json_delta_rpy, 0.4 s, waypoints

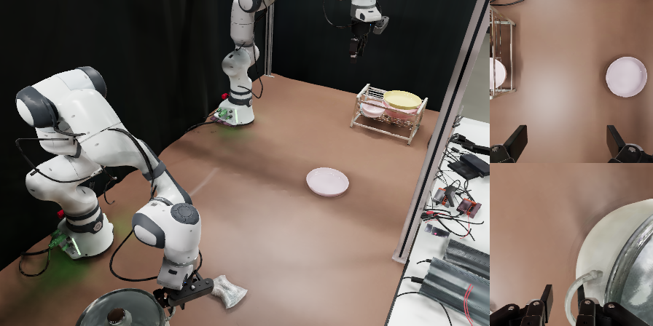R 479 -621 116, -9 -15 -98, -46 -87 17, 31. L 581 489 489, 5 0 -100, 1 -100 0, 88. Camera 983 -1078 1122, -41 69 -60, 86 51 0

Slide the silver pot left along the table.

{"right": {"position": {"x": -4.8, "y": -2.2, "z": -9.8}, "rotation": {"roll": -0.5, "pitch": -0.2, "yaw": -0.6}}}
